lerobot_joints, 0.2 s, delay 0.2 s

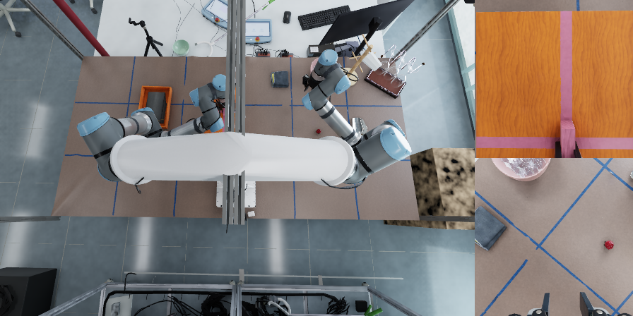R joints 70 -65 120 -125 131 78, 513 -421 342, 0 1 -100, -77 -64 0, 39. L joints -37 -144 -110 -56 -115 -61, 418 68 287, 0 0 -100, -4 -100 0, 15. Camera -175 -30 1576, 23 1 -97, 1 -100 -1
{"right_j1.pos": 69.5, "right_j2.pos": -65.0, "right_j3.pos": 120.0, "right_j4.pos": -125.1, "right_j5.pos": 130.5, "right_j6.pos": 77.7, "right_grip.pos": 45, "left_j1.pos": -37.1, "left_j2.pos": -144.0, "left_j3.pos": -109.5, "left_j4.pos": -56.5, "left_j5.pos": -114.9, "left_j6.pos": -60.8, "left_grip.pos": 17}

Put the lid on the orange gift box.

{"right_j1.pos": 69.5, "right_j2.pos": -65.0, "right_j3.pos": 120.0, "right_j4.pos": -125.1, "right_j5.pos": 130.5, "right_j6.pos": 77.7, "right_grip.pos": 45, "left_j1.pos": -37.7, "left_j2.pos": -143.6, "left_j3.pos": -110.3, "left_j4.pos": -55.9, "left_j5.pos": -115.2, "left_j6.pos": -60.4, "left_grip.pos": 0}
